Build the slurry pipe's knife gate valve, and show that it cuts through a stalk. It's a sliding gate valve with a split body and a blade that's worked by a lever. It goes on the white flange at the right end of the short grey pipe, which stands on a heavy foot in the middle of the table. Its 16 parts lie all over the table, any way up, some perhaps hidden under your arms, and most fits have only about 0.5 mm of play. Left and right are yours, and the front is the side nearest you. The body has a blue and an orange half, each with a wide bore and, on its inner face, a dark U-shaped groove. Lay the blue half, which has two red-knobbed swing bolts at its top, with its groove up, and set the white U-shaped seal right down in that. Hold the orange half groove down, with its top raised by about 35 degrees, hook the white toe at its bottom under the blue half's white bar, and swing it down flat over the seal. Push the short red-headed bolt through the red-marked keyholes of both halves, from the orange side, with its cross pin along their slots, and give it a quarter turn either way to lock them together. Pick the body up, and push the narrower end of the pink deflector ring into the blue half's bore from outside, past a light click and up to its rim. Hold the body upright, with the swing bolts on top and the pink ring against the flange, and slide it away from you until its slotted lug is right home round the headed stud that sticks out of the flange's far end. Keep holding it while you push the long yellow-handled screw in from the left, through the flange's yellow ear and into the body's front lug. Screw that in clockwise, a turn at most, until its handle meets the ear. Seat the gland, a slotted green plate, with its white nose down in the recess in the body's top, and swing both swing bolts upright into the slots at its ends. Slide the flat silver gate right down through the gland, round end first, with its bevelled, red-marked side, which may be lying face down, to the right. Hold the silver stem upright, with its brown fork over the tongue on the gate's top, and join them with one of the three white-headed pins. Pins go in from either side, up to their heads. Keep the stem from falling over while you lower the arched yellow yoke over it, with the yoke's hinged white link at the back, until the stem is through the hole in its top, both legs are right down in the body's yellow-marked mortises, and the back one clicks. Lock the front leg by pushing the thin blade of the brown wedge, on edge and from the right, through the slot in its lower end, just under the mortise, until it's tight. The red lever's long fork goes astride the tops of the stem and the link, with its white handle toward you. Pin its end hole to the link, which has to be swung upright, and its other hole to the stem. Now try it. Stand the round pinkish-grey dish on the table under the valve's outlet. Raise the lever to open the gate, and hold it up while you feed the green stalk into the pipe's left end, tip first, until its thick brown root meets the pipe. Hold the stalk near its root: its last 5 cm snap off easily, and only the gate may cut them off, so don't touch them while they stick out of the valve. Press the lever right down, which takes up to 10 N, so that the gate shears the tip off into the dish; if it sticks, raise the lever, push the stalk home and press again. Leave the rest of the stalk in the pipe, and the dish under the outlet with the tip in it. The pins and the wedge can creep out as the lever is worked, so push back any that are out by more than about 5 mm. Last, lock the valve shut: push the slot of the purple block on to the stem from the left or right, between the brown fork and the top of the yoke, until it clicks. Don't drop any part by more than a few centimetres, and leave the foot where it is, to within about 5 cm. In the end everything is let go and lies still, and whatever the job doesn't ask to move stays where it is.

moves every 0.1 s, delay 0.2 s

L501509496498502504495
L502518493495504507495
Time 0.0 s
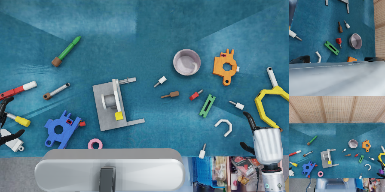C580 R583732264446572543491444583104e613666193 L404717273561560551492441580102e375657196

L506540488490508515494
L509557485486511522500
L510565482484512523494
L509564481484512523500
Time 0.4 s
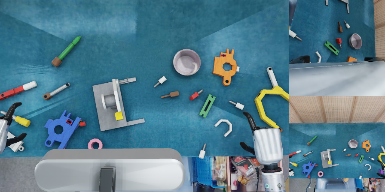C580 R583732264446572543491444583104e613666193 L405728270553575540507449586096e375658197

L508564479484512522494
L507564478484512521500
L506556481485511518500
L507547484487509514500
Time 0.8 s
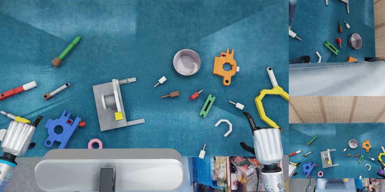C580 R583732264446572543491444583104e613666193 L408754262528595514536476590087e375662203

L505531490492506509500
L505521493494503505500
L502510498497501503500
L502503499
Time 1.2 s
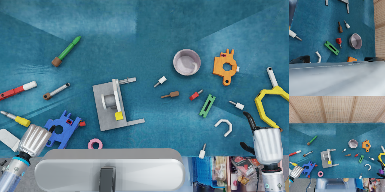C580 R583732264446572543491444583104e613666193 L409771256510599497549498587086e376667207

hold
hold
hold
hold
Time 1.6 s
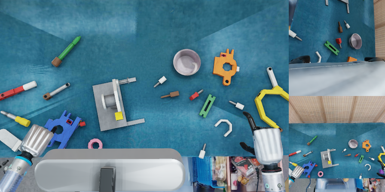C580 R583732264446572543491444583104e613666193 L410772256509599495549500587086e377668208

L500506500
L501512500
L502509500
L502508499
L500509499
L501509499
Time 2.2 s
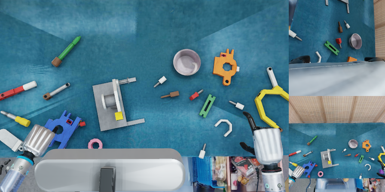C580 R583732264446572543491444583104e613666193 L410775256509599495549500587086e377671208

L501505500
L501505500
L500506500
L501508499
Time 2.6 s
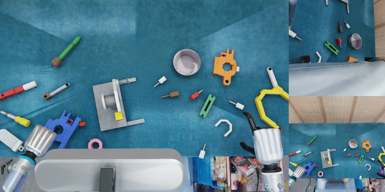C580 R583732264446572543491444583104e613666193 L411778256509599495549500587086e377673208

L501507499
L501504499501500499460
L501501499501500499460
L501501499500500500460
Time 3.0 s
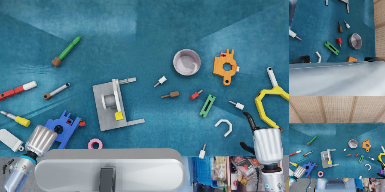C580 R583732264446572543491444583104e613666193 L411781256509599495549500587073e378676208

L501500500500500500460
L501500500500500500460
L501500500500500500460
hold
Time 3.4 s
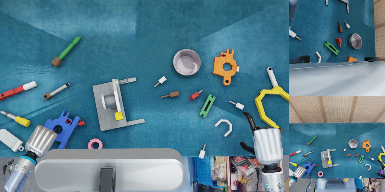C580 R583732264446572543491444583104e613666193 L411781256509600495549500587057e378676208

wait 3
R491498504500499503493 L500495500
R482496508500498506493 L500489500
R460492518499495513493 L498486501
R444489526499494519500 L497486501
R435487530499492521494 L503485504500499496490
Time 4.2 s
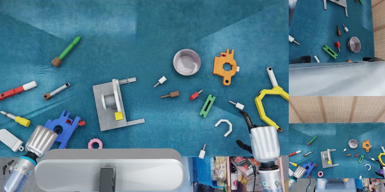C580 R578731266441569542493444583098e612667195 L411778255509599495549500587057e377674208

R436487529498492521500 L508484508500498492490
R436486529498492521494 L518473517500496483490
R436486528498492521500 L527462524500494476490
R436487528497492520493 L529457530501495474490
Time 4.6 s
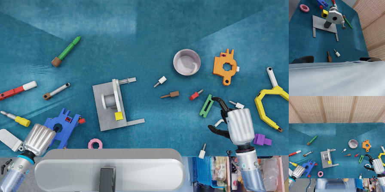C580 R554726278420550533501445584089e611673206 L414772257520598494546496589057e377669209

R436487528497491520500 L529458531501495473490
R435486528497491520494 L526459532501495474490
R437487529496491519500 L526459533500496474490
R437487529496491519500 L526459534500497474490
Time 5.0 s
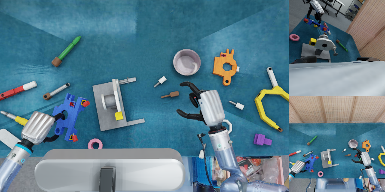C580 R528721289406526521506451587078e604682219 L427756268558582497532481593057e378663213

R437487529496491518500 L526458534500497474490
R437487529495491518500 L526457533499496473490
R437487529495491518500 L525457533499496472490
R438488529495490518500 L521462529499497476490
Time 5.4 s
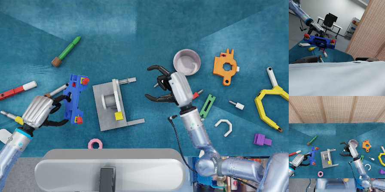C580 R503716301400500508507459591075e590691233 L438739281585553500516474595057e379662218

R438489529494490517500 L519467524499498480490
R446491526495492514500 L513477516500499487490
R454492522496493512500 L507485510500499492490
R470496516497496507500 L502493505500499496490
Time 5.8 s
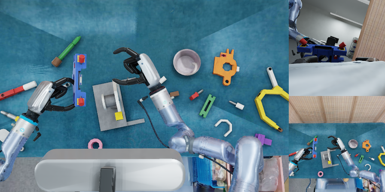C580 R478710312404474495504469595075e572696243 L446725292597522503504473596057e381664222

R481498510499498503500 L501497503
R492499505
R497500502 L500498501
L499498501
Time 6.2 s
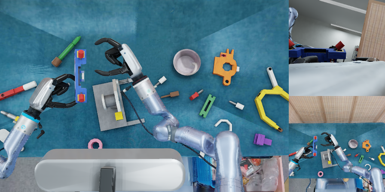C580 R466708317407464491501473596075e560697247 L447723293598517503501473596057e382665223

L499498501
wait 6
R494498499499499500500
R488497499
R486496499498499500500
